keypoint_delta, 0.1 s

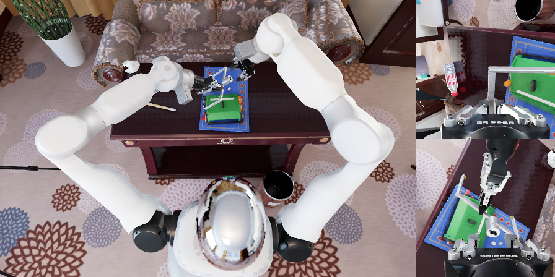R 105 718 649, -27 91 31, -39 -39 83, 44. L 60 789 639, 68 65 33, -69 72 0, 10. Camera 1054, 0 89 46, 100 -1 0

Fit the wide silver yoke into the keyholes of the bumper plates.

R500500500502502496498498504 L502498498512489498498503498
